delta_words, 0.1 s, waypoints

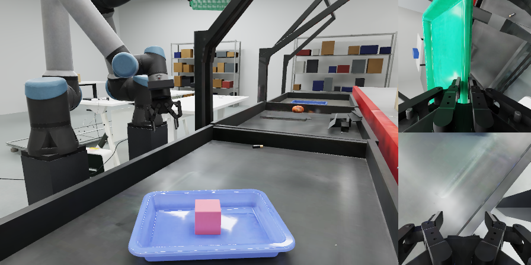R -124 209 968, 15 94 -31, -97 8 -23, 70. L -52 -389 1622, 79 61 -3, -61 79 -6, 12. Camera 370, 0 23 97, 100 0 0

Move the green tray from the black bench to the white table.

R right 0 tipaway 0 open 1 L left 34 down 38 away 52 tipnear 1 ccw 10 close 12
